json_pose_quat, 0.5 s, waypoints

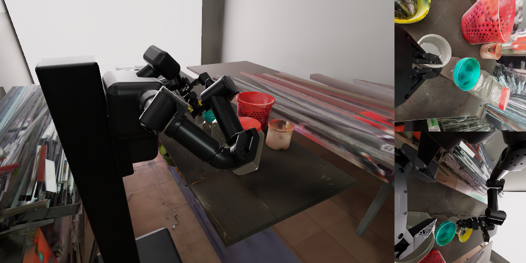R 284 48 283, -10 70 -71, 96 26 12, 103. L 435 329 134, 27 -66 -71, -86 -50 14, 10. Camera -174 -873 762, 38 78 -50, 90 -43 1
{"right": {"position": [0.284, 0.048, 0.283], "rotation": [0.267, -0.544, -0.747, -0.275], "gripper": 0.103}, "left": {"position": [0.435, 0.329, 0.134], "rotation": [0.244, 0.813, -0.437, 0.296], "gripper": 0.010}}

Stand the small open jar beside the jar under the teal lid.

{"right": {"position": [0.284, 0.048, 0.282]}, "left": {"position": [0.434, 0.322, 0.120], "rotation": [0.239, 0.813, -0.441, 0.294], "gripper": 0.048}}
